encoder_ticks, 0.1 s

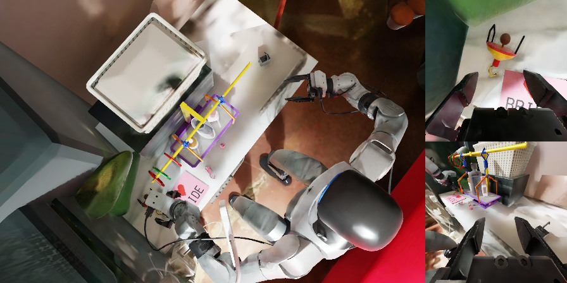R joints 2 -54 24 31 61 -39 55, 252 -242 127, 73 66 -18, 67 -74 -2, 50. L joints -38 54 -32 19 -86 48 43, 331 281 43, 43 27 -86, 25 -95 -18, 75. Camera 246 141 1170, 8 -11 -99, -78 -63 0
2069,1432,2319,2399,2748,1604,2675,50,1621,2658,1687,2261,1070,2596,2538,75

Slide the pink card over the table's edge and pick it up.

2069,1432,2319,2399,2748,1604,2675,50,1569,2642,1669,2347,1091,2616,2503,75
